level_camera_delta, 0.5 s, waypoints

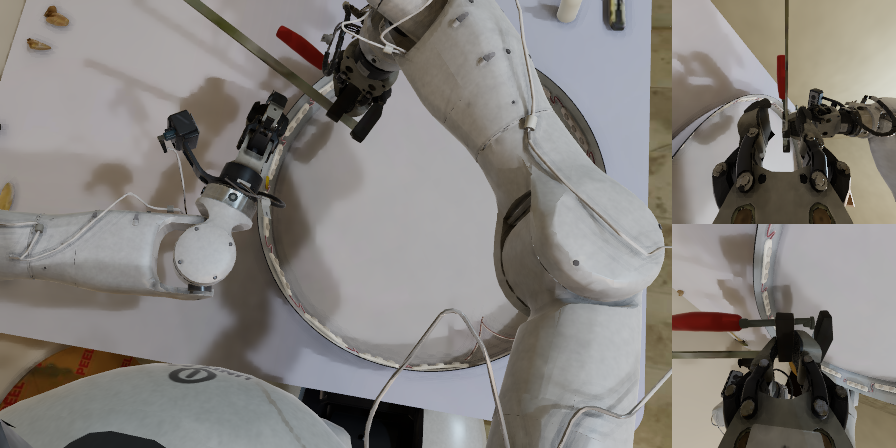R -127 697 382, -49 87 5, 73 44 -53, 20. L -227 653 354, 32 14 94, 50 -87 -4, 32. Camera 845, -20 95 25, 98 20 0

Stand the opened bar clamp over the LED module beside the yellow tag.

R500500500500500500480 L514504538501500500499
